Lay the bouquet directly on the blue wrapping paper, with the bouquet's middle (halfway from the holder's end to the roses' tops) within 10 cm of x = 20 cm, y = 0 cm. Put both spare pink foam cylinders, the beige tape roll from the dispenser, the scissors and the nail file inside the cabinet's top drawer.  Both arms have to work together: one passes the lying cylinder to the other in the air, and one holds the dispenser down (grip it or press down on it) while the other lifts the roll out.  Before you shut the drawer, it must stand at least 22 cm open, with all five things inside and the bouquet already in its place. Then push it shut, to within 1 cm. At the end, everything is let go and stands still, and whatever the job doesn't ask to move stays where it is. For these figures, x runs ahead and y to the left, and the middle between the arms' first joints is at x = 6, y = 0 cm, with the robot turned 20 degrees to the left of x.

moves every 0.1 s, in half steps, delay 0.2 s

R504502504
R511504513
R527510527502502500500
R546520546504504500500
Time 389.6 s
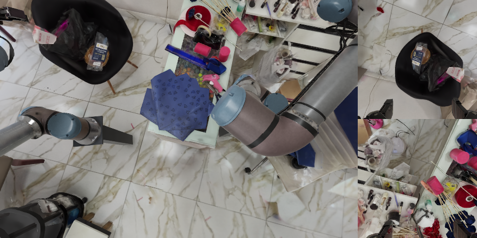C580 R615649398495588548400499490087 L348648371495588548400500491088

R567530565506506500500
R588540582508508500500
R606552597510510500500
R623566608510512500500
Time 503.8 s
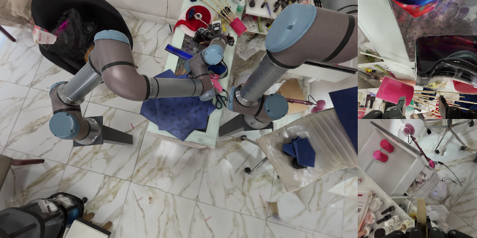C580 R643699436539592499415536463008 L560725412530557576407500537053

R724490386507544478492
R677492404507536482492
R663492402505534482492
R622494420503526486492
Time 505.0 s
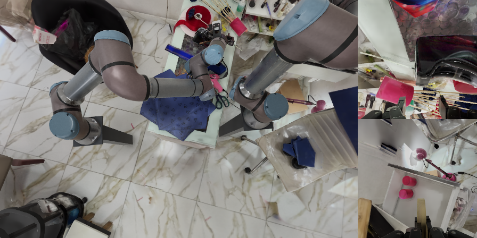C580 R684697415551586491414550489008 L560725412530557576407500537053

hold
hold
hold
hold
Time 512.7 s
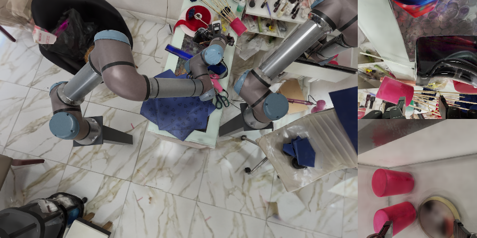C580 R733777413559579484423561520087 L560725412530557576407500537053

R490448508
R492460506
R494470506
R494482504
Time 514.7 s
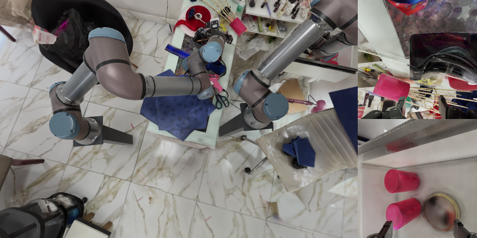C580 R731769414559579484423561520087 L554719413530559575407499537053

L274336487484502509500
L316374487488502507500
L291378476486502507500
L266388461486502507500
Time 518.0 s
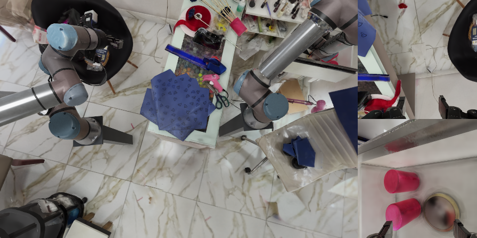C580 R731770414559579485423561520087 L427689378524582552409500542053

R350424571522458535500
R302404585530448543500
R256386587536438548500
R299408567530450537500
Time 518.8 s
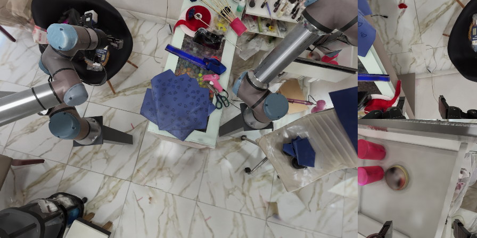C580 R688749429529593523405531496087 L427689378524582552409500542053

R237390516536444540500
R287412508529456531500
R270406499533452532500
R270406489533454532500
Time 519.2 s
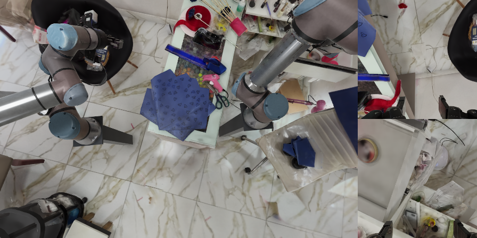C580 R659737431508592539404518479087 L427689378524582552409500542053

R273408481535454532500
R293416478531458527500
R339434480525468521500
R391456485517478515500
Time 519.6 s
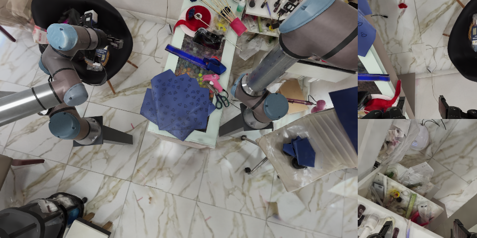C580 R636727430491586550407510465087 L427689378524582552409500542053

R434474491510488508500
R464486494506492504500
R480494497
R488496499
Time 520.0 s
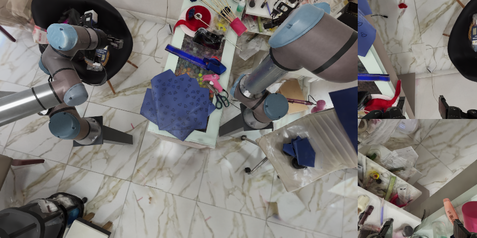C580 R624722428481582555410508458087 L427689378524582552409500542053

R492498500
R494498500
hold
hold
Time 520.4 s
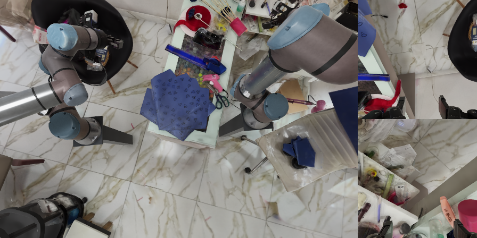C580 R623722428481581555410508457087 L427689378524582552409500542053

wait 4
R482504507502496504500
R427512521509484512500
R358518533521468523500
R296520534528454533500
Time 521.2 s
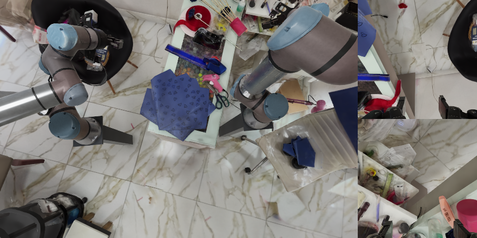C580 R621722428479581555411507456087 L427689378524582552409500542053

R271516525532446538500
R295508512528452535500
R352504503521466525500
R408500498513478517500
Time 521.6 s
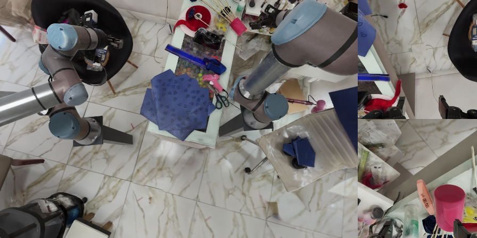C580 R595724433456569558421501439087 L427689378524582552409500542053

R450500498508488508500
R476500499504494504500
R488500499
R496500500
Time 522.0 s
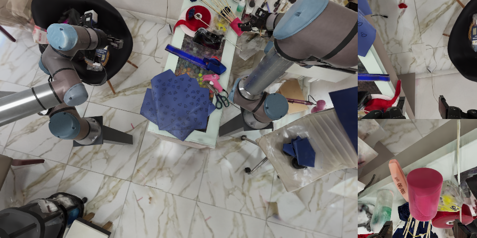C580 R587724432449564557425500433087 L427689378524582552409500542053

hold
hold
hold
hold
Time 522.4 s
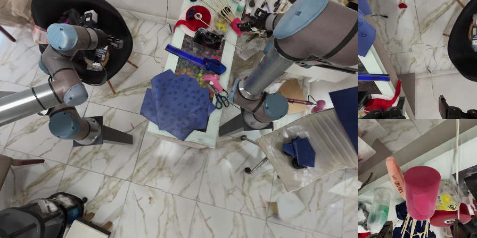C580 R586724432448563557426500433087 L427689378524582552409500542053

R498512504
R496522508500500502500
R491532512
R487540511502500502500
R485542513504498504500
R487536511
R487538511
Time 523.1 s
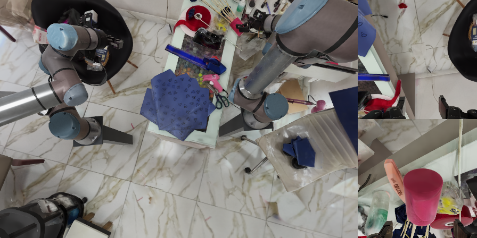C580 R585728434448563558426500433087 L427689378524582552409500542053

R487538513
R485540513
R485542515
R485542517
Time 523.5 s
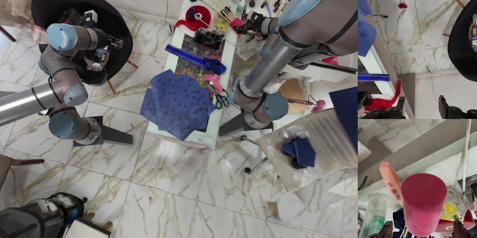C580 R583733435446561558426500432087 L427689378524582552409500542053

R487536515
R489532514
R489528512
R494520510500500500460
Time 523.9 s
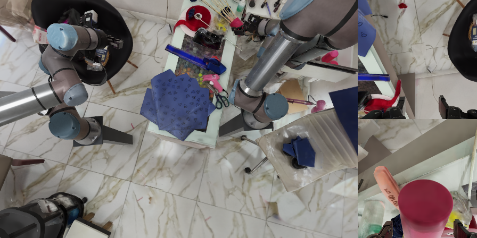C580 R582738437446561558426499432087 L427689378524582552409500542053

R496514506500500500460
R498508504500500500460
R498504502
R500502502500502500460
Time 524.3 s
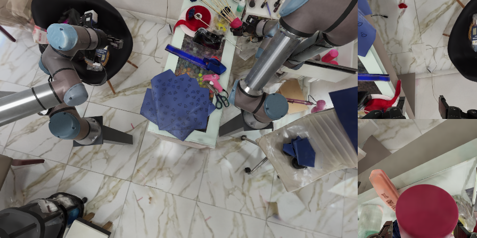C580 R581740438446561558426499432077 L427689378524582552409500542053

R500500502500502498460
R500500502500500498460
R500500502500500500460
R500500500500500500460
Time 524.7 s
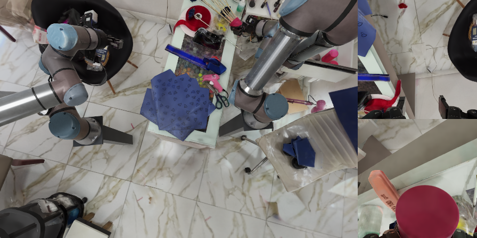C580 R581740438447562558426500433058 L427689378524582552409500542053

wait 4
R500488500
R500476500502500502490
R500464500
R502456500
R502452500504500502490
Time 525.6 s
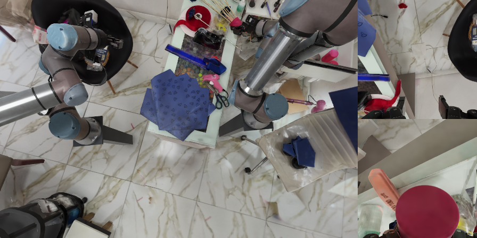C580 R580739438446561558426499432058 L427689378524582552409500542053

R504450500
R506452500
R506452502506502504490
R506452502508502506490
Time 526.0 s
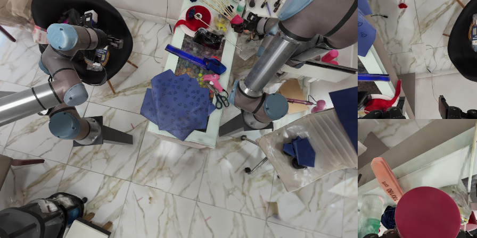C580 R580733438445560559427499432058 L427689378524582552409500542053

R504450502510502508490
R504448502510500508490
R504448502512500509490
R504448502512500509490
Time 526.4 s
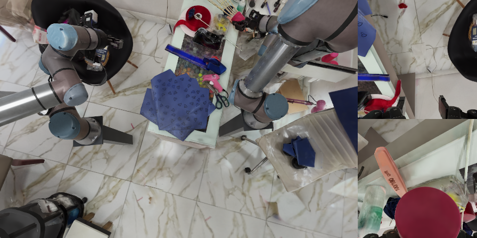C580 R580728438444557560426499432058 L427689378524582552409500542053

R504452500512500509490
R504452500512502509490
R506450502512502509490
R506448502512502511490
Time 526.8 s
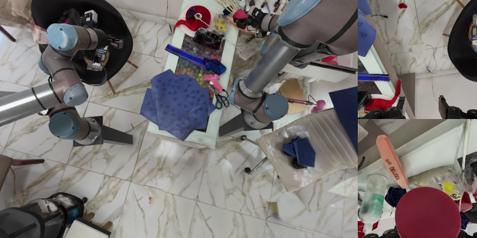C580 R580722438442552563427500432058 L427689378524582552409500542053

R506448502512502511490
R504446502512500511490
R504446500512500511490
R504450500512500509490
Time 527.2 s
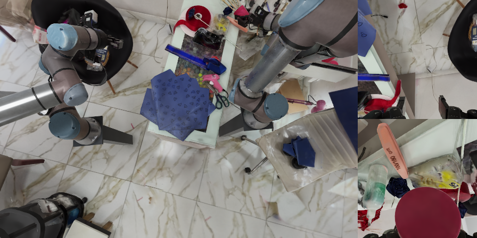C580 R580715438439545565426499432058 L427689378524582552409500542053

R504464500508502506490
R506476500506502504490
R506486502
R506492502
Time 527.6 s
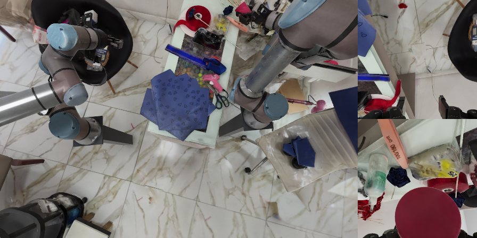C580 R580711438438541567426499432058 L427689378524582552409500542053

R504494502
R504496502
R504498500
hold
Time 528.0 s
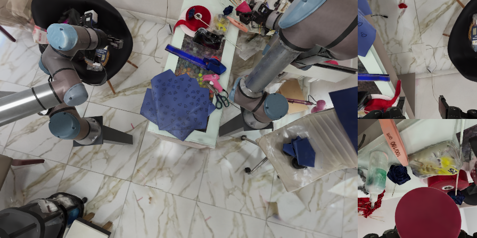C580 R580710438438541567426499432058 L427689378524582552409500542053

hold
hold
hold
hold
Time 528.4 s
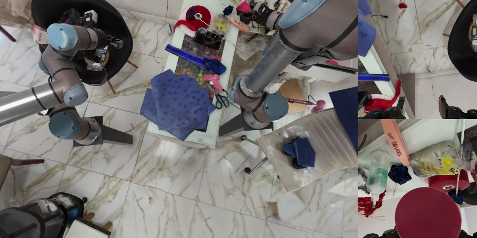C580 R581710438438540568426500433058 L427689378524582552409500542053

hold
R494502500498500498490
R478502497494498496490
R454504492490498494490
R421506482484498489490
R393504473481500485490
R370500462479502481490
R350492449479504477490
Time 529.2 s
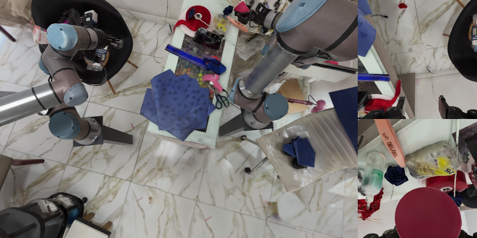C580 R573710436440547565426499433058 L427689378524582552409500542053

R339480434481508475490
R334466418485512473490
R332448402489516475490
R337430386497522480490
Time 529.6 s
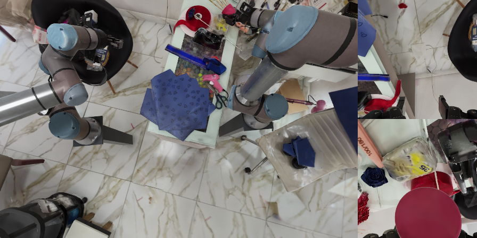C580 R555709429448558562424501435058 L427689378524582552409500542053

R346410373503524484490
R358392361510528490490
R375378352516528499490
R393366345522530507490
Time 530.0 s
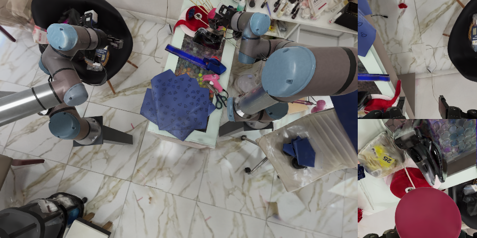C580 R536700415459562566418507443058 L427689378524582552409500542053

R413360342523528513490
R431358345525526519490
R451364350523524523490
R466374362523522527490
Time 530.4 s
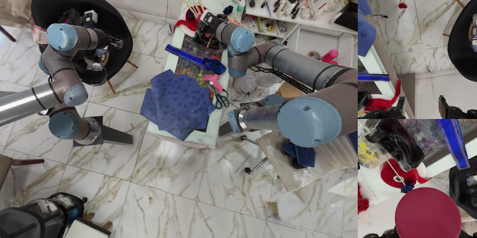C580 R525684397465554576412509454058 L427689378524582552409500542053

R480390379519518527490
R489408401515514525490
R493432426511510519490
R496456452507506512490
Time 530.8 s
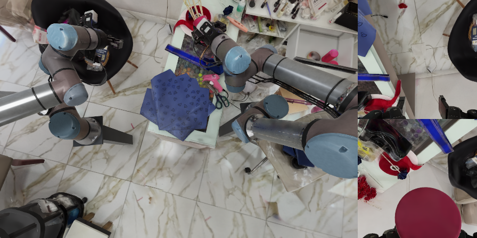C580 R522670382467544583408503462058 L427689378524582552409500542053

R497474472504502506490
R497486484
R496492492
R496496496
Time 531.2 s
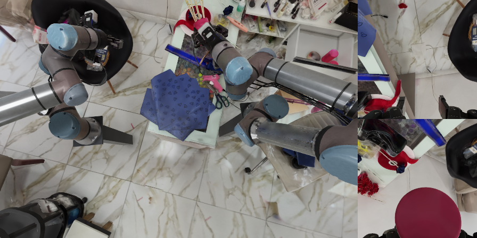C580 R522666378467541585407501464058 L427689378524582552409500542053

R496496496
R498498498
hold
hold
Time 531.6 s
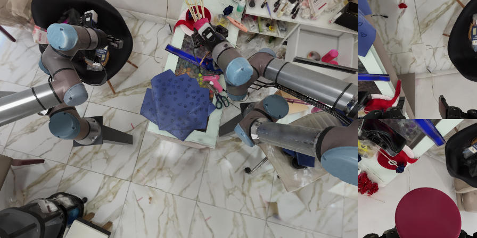C580 R521666377467541585407500463058 L427689378524582552409500542053

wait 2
R496506498
R488520489496502502490
R473540477488502501490
R458568460482504503490
R443594439474506501490
R430618419470506501490
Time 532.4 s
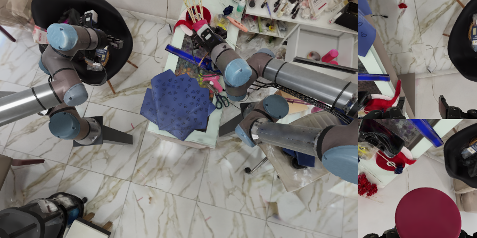C580 R519669375467543584407499464058 L427689378524582552409500542053

R423640394468508498490
R422656372470510495490
R425666350474512491490
R432670331478512489490
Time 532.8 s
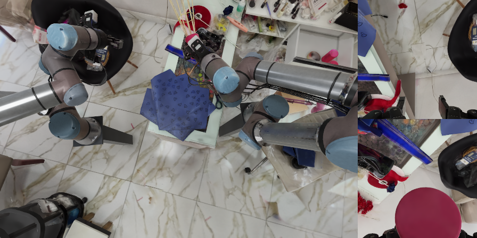C580 R511683365469554578406494467058 L427689378524582552409500542053

R443668315487512487490
R457662304497510488490
R472654296505508488490
R486642295514504491490
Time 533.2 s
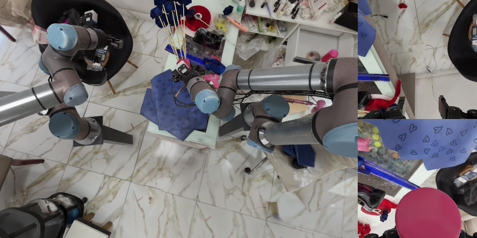C580 R502704344475562575404495472058 L427689378524582552409500542053

R500628298522498495490
R509614306526494499490
R517600319530490503490
R522584333530486507490
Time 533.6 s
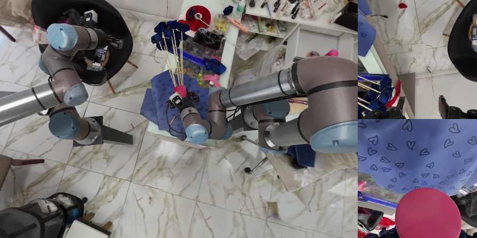C580 R500722317478557579404501473058 L427689378524582552409500542053

R525570351530484509490
R524558373527484511490
R521544397522486511490
R517532427516488509490
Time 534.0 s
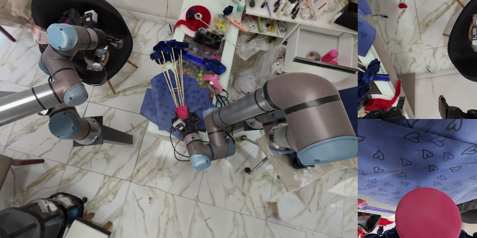C580 R503731300473548583405501468058 L427689378524582552409500542053

R512520453510492506490
R507512474506496502490
R505506488
R502504494
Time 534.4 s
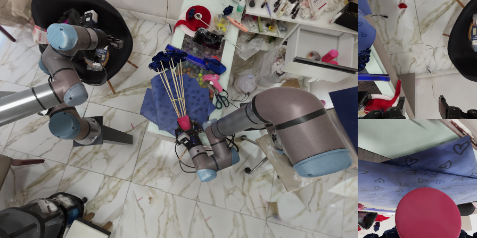C580 R504734291467542585407500464058 L427689378524582552409500542053

hold
hold
hold
hold
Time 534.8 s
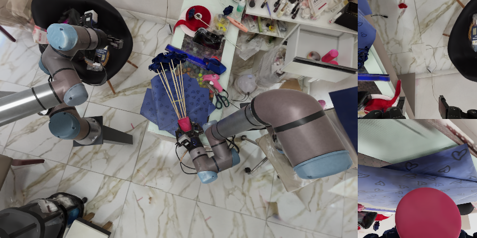C580 R505734291467541585407500464058 L427689378524582552409500542053

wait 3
R500512500494500498490
R500524500486500495490
R500536500480500493490
R500546502476500491490
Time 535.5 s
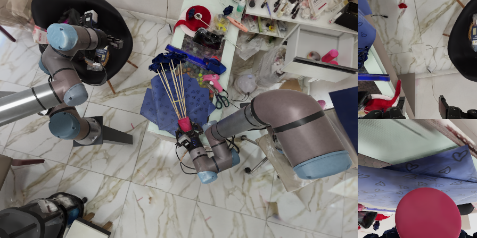C580 R505735290467542585407500464058 L427689378524582552409500542053

R500542504478500491490
R500540504484500493490
R502536504488500495490
R502528504494500498490
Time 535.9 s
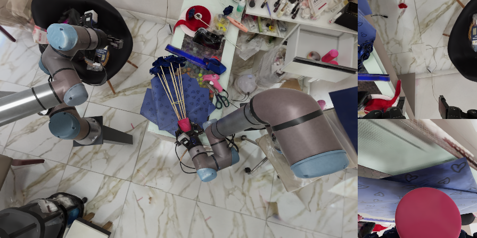C580 R505740290468551580407500463058 L427689378524582552409500542053

R502520504
R502512504498502500530
R500506504498502500530
R500504504498502500530
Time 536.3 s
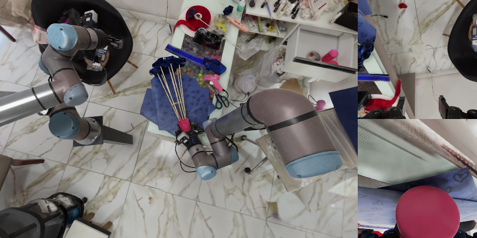C580 R505743290469553579407500463058 L427689378524582552409500542053

R500502504500502500530
R500500502500500500529
R500500502500500500512
hold
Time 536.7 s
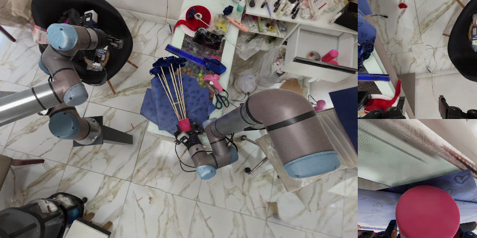C580 R505744290469553579407500464088 L427689378524582552409500542053

hold
hold
hold
hold
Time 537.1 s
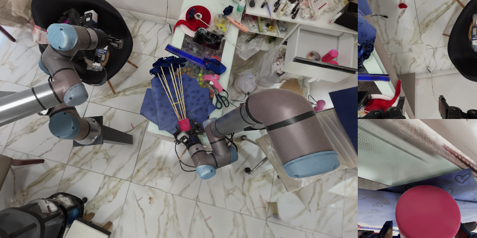C580 R505743291469553579407500464087 L427689378524582552409500542053

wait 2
R502488492
R505478488
R507468482
R507462476
R507458474
R507456474498500500500
R507456474
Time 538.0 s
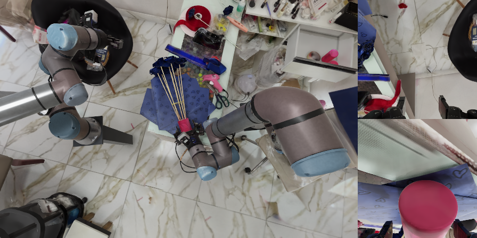C580 R506740289470553579407500464087 L427689378524582552409500542053

R507454478490500498500
R505454480484500495500
R505454482478498493500
R503452486474498491500
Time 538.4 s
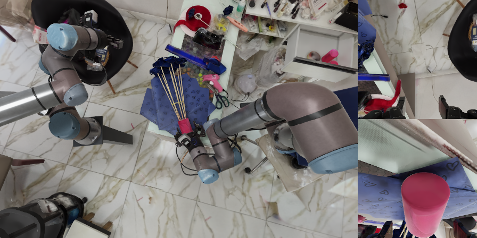C580 R507735287470555578407500464087 L427689378524582552409500542053

R502462492480500491500
R502462494478500491500
R502460494478500491500
R502458494476500491500
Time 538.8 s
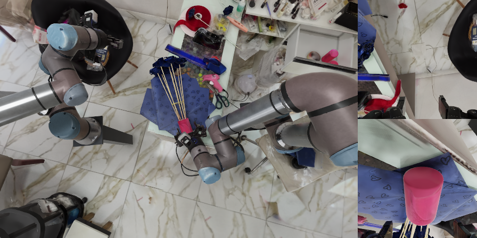C580 R507729285472564571407500463087 L427689378524582552409500542053

R500454492474500491500
R500462494478500493500
R500460494478500493500
R500460494478500491500
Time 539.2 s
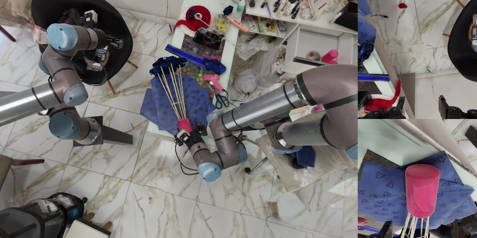C580 R507725284475572565407500463087 L427689378524582552409500542053

R502456494476500491500
R502454494474500491500
R502462496478500493500
R500472496484500495500
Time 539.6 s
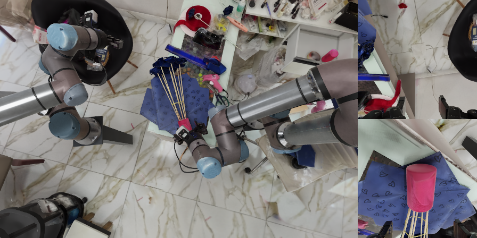C580 R508720283477578558407500463087 L427689378524582552409500542053

R500482498492500498500
R500490498
R500494500
R500496500
